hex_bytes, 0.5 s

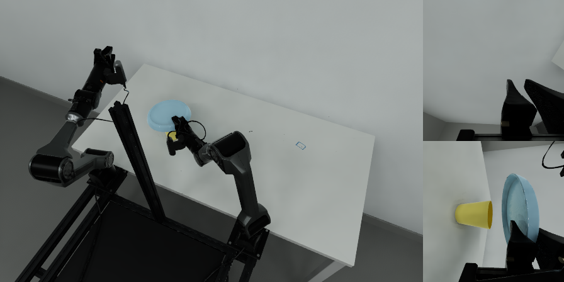R -148 922 761, -54 9 84, -5 -100 8, 17. L -366 690 885, 15 -6 99, -3 100 6, 28. Camera 1069, 0 81 58, 100 0 0

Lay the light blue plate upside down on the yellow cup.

7F07ED803800800800FFF800800800800800800B80
